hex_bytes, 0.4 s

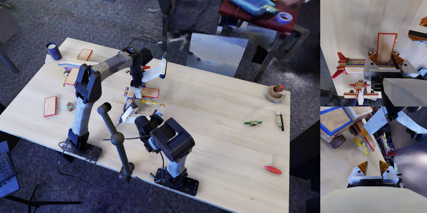R -1 952 580, 29 27 92, 51 -86 9, 51. L -100 940 696, 11 99 -3, -14 -2 -99, 63. Camera 1037, 0 85 53, 100 0 0

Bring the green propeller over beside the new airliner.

8008008008008008007677C28398A377B7A67EB73D
